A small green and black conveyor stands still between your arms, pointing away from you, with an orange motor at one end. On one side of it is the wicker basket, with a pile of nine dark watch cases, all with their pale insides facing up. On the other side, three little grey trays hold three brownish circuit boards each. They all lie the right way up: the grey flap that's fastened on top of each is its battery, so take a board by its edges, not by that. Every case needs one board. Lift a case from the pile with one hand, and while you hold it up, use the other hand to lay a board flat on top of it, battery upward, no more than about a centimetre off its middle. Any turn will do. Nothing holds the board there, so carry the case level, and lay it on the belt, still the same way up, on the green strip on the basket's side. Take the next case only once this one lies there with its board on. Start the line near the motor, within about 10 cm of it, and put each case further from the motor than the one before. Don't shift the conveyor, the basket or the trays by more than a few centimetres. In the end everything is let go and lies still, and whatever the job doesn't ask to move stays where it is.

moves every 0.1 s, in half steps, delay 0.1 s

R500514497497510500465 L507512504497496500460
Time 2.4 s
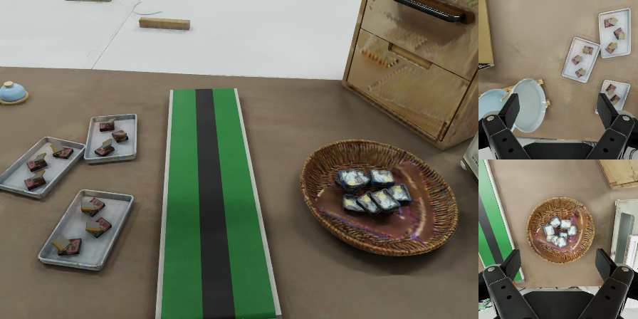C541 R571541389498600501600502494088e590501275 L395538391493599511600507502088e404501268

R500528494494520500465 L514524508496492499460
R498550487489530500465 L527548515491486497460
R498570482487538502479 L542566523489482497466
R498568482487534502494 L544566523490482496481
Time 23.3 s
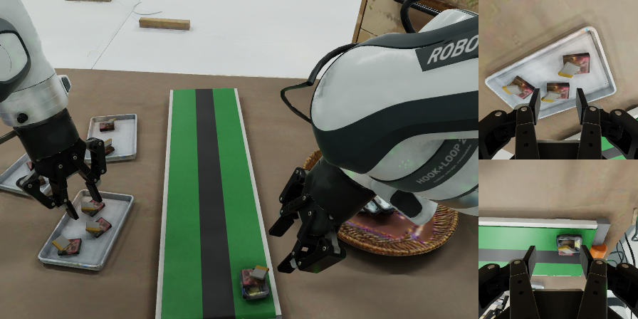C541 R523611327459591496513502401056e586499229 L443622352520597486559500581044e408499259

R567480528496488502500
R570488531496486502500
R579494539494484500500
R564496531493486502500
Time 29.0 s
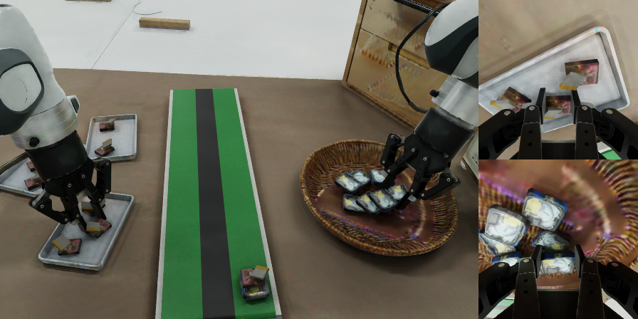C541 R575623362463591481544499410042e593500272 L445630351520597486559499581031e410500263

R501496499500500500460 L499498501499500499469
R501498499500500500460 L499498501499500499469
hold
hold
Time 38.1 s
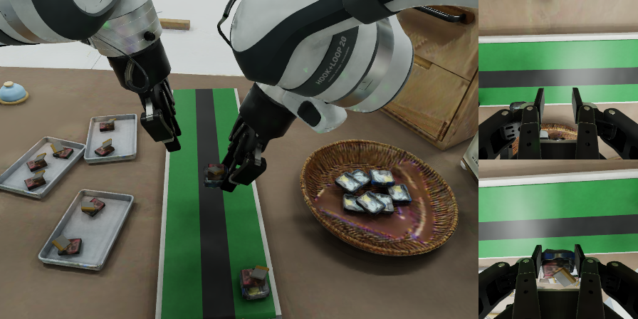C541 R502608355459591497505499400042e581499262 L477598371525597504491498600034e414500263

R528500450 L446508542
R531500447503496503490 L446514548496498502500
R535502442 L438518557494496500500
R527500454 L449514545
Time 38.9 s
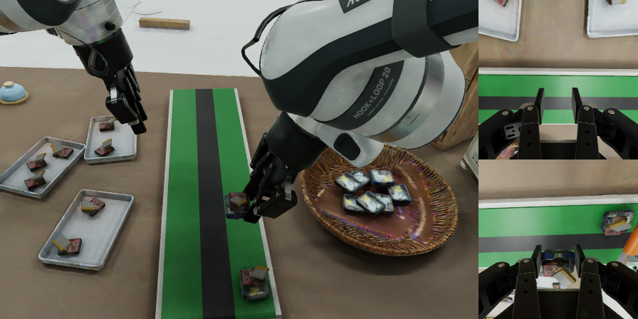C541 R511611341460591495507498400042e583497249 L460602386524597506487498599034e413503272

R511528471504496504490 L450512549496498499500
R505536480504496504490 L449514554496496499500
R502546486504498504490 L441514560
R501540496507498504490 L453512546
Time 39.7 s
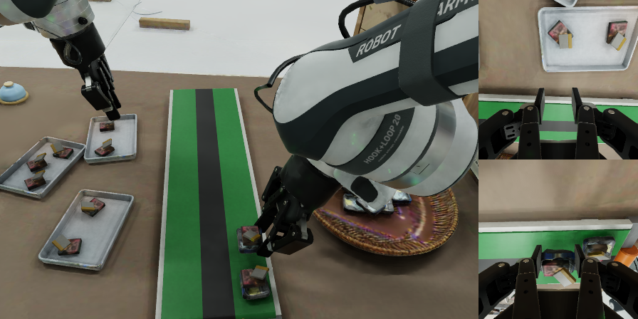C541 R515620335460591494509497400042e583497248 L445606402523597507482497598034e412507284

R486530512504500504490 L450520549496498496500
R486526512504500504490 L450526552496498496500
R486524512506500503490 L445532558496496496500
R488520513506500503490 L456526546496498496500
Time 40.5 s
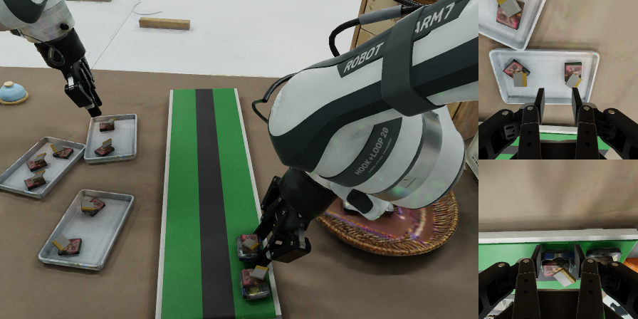C541 R515624335459591493509497400042e582498252 L430617416522597507477499597034e411515298

R488508510506500503490 L475542532498496496500
R490508507 L485526522
R492506506 L492512514
R496504504503500500514 L495502511
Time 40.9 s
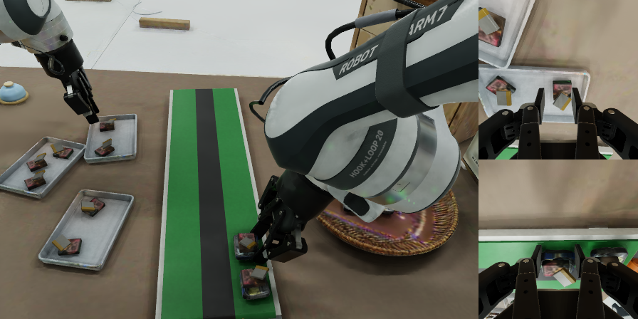C541 R513625336458591496509500400042e582498253 L428623419523597505476500597034e410519302

R499504501500500500509 L496496507
R500504500500500500509 L494496506
R500502500500500500506 L496498504
hold
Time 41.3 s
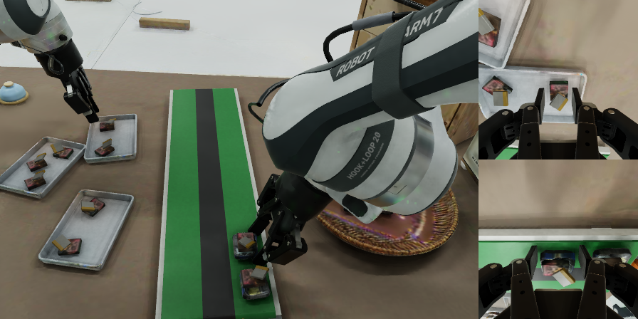C541 R513625337458591496509500400051e582498253 L427622420523597506475500597034e410519302

hold
hold
hold
hold
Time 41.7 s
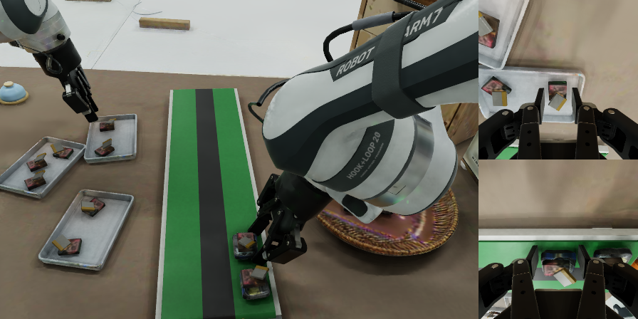C541 R513625337458591496509500400051e582498253 L427622420524597506475500597034e409519302

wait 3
R501486499
R506472500
R517444502499508499500
R528418508499516499500
R531412505499518499500
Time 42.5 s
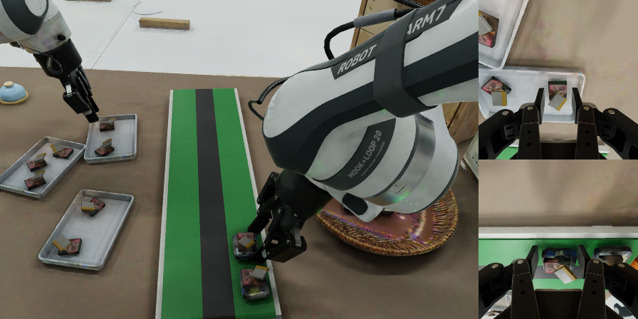C541 R513623337458591497508501400051e582498251 L427622420524597506475500597034e409519303

R554416510499526499500
R573426514497532497500
R585440515497534497500
R598458516497536497500
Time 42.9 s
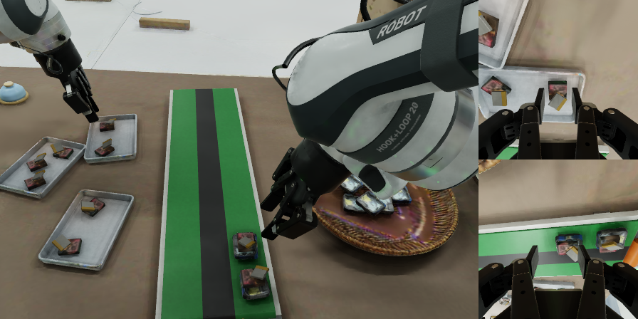C541 R520612342457590504493501400051e584498242 L427622420524597506475500597034e409519303

R602470517497536497500
R599480514494536497500
R601484519494536497500
R601486521496538499500
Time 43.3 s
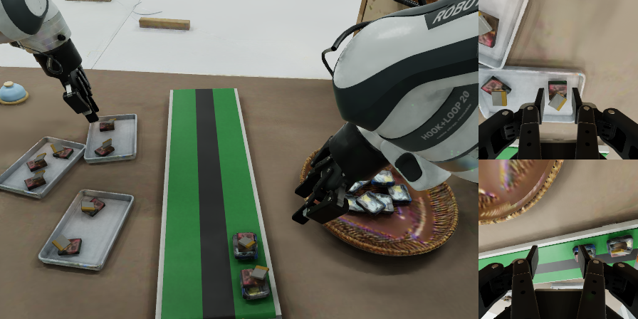C541 R533610346458590511475501403051e585498237 L427622420524597506475500597034e409519303

R595488522497538497500
R598488524497538497500
R598490527500540497500
R595490527500538497500
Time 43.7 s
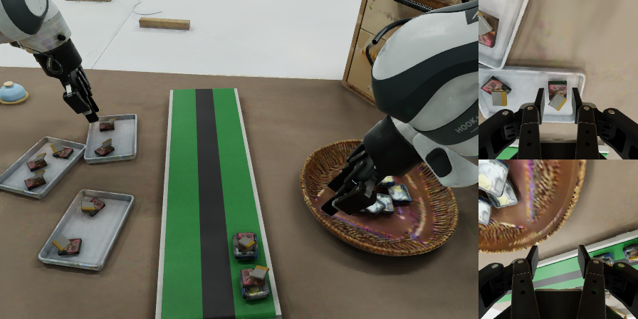C541 R546610351460590517458499409051e585498235 L427622420524597506475500597034e409519303

R597494529500540497500
R598496530500540497500
R594498529500538497500
R586506526500536497500
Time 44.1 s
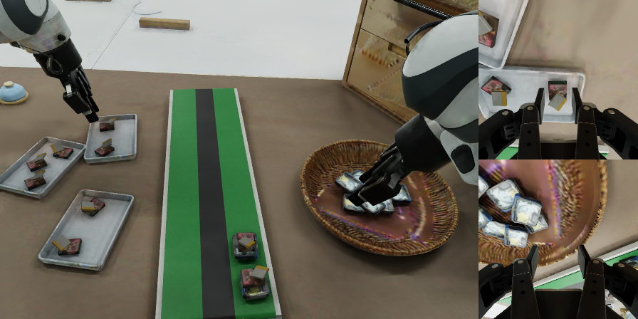C541 R559611356464590524442499419051e584498236 L427622420524597506475500597034e409519303

R573510522500532497500
R560514518498528496500
R549514516499524499500
R540512513499520499500
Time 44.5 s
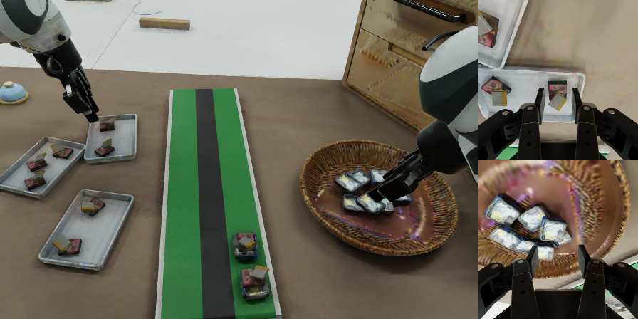C541 R568613359469590529431500427051e584498238 L427622420524597506475500597034e409519303

R533508512499516499500
R527506509499516499500
R524506509500516500500
R523506508500518500500
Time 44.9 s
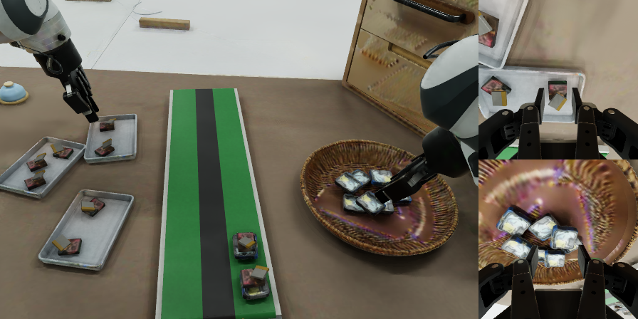C541 R571615360471591531427500432051e584498240 L427622420524597506475500597034e409519303

R523508508500518500500
R520506508500518500500
R514502505500514500500
R510498504500510500500
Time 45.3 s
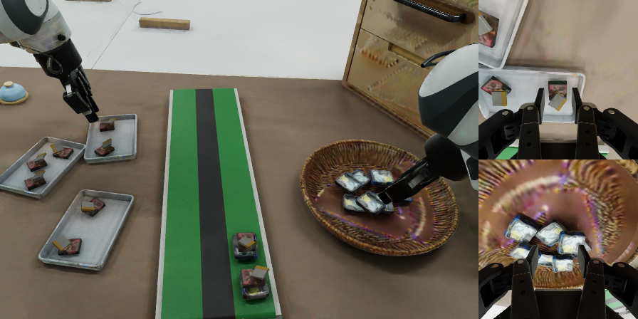C541 R573617361474591532422500437051e584497241 L427622420524597506475500597034e409519303

R506496503500506500500
R506494503
R506494503
R506494503
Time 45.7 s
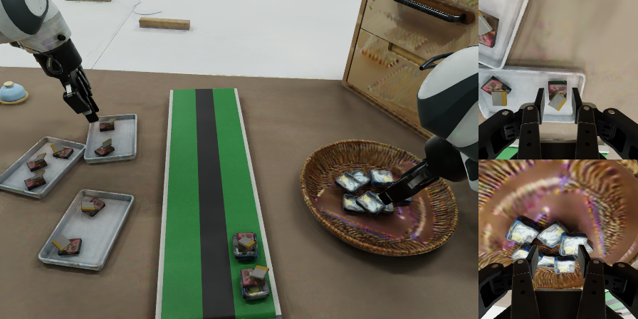C541 R574618361474591533422500438051e584497242 L427622420524597506475500597034e409519303

R504494501
R501494501
R501494501
R500494500
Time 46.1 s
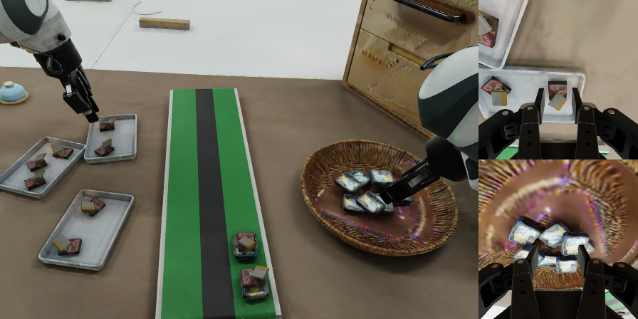C541 R574617361474591533421500439051e584497242 L427622420524597506475500597034e409519303

R500494500
R500496500
hold
hold
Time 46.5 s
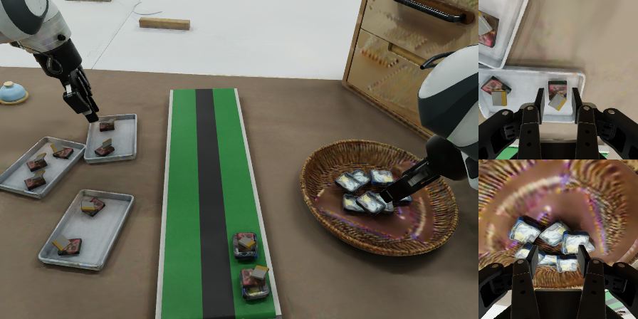C541 R574617362475591533421500439051e584497242 L427622420524597506475500597034e409519303

hold
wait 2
R495502487 L500506500
R490504479 L503512500
R481512471 L503520500
